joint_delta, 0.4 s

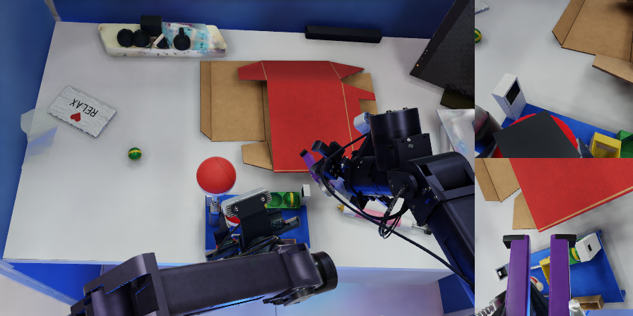R joints 14 77 65 -50 -16 45, 300 -181 183, 37 39 -84, -36 -77 -52, 41. L joints -73 134 101 -69 -64 -101, 269 -44 81, 82 34 -46, 38 -92 -1, 51. Camera 6 4 868, 43 -5 -90, -1 -100 5

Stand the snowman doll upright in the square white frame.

R502453465551534328483 L499494503495483504484
